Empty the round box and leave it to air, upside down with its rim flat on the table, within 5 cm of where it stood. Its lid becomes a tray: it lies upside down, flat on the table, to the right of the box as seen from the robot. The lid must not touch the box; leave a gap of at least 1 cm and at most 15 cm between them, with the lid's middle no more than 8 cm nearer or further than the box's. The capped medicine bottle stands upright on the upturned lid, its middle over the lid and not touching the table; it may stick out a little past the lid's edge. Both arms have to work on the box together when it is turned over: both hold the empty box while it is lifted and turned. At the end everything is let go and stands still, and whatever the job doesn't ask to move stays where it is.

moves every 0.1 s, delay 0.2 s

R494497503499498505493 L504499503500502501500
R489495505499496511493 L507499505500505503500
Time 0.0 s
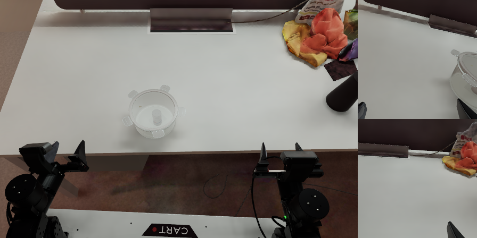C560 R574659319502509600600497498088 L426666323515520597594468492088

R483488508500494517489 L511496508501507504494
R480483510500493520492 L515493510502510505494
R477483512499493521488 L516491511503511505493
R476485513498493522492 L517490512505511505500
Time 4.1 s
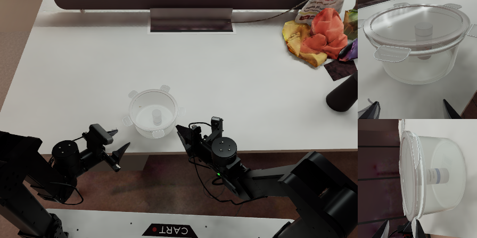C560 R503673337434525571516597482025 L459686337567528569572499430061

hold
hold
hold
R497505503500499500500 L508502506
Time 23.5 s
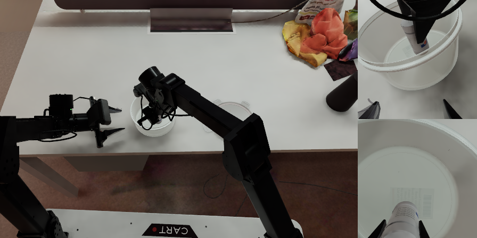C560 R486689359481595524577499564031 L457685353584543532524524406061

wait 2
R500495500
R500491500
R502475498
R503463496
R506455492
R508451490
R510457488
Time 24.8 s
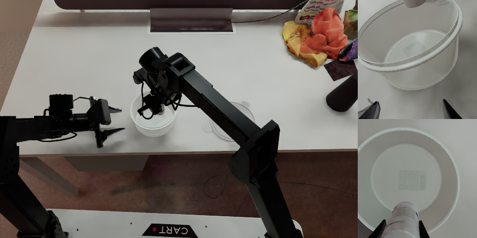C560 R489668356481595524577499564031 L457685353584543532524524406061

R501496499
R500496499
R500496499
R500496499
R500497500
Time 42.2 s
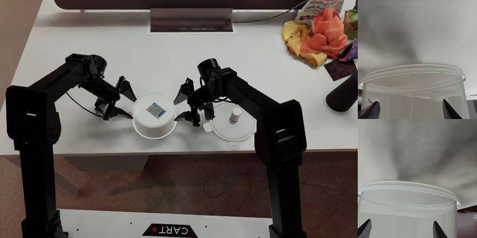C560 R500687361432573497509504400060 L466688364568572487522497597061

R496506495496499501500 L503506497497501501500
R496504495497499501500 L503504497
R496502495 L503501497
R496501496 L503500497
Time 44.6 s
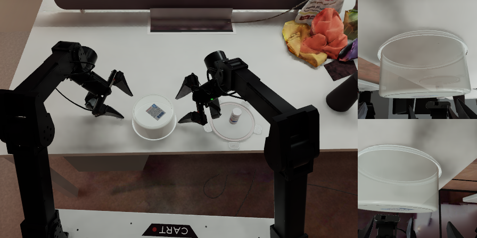C560 R503673355430571493510500401087 L462676360568571483524501597087

R505501501 L498500499
R502500500
hold
hold
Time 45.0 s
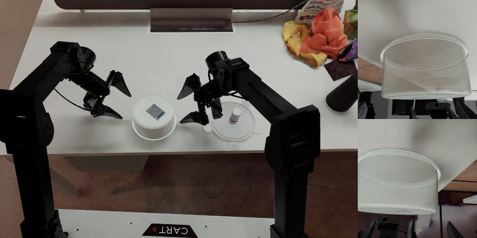C560 R504674355431572493510499400087 L461676360567572482523502597087

hold
hold
hold
hold
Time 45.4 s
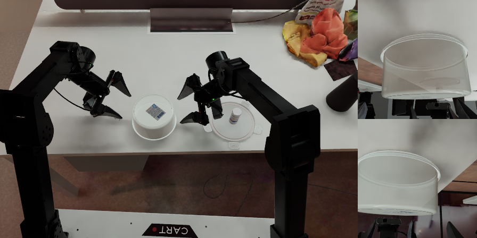C560 R504674355431572493510499400087 L460676360567572483523502597087

hold
hold
hold
hold
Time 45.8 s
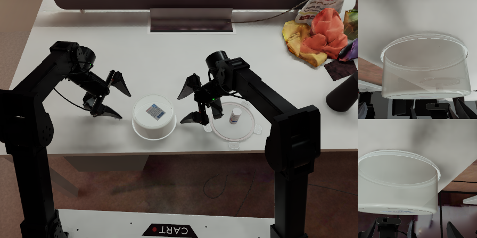C560 R504674355431572493510500400087 L460676360567572483523502597087

hold
hold
hold
hold
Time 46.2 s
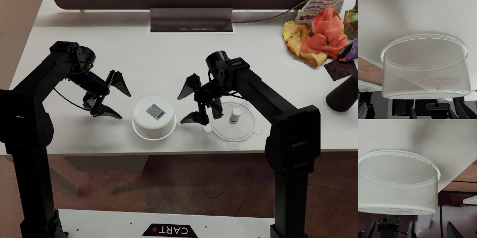C560 R504674355431572493510500400087 L460676360567572483523502597087

done
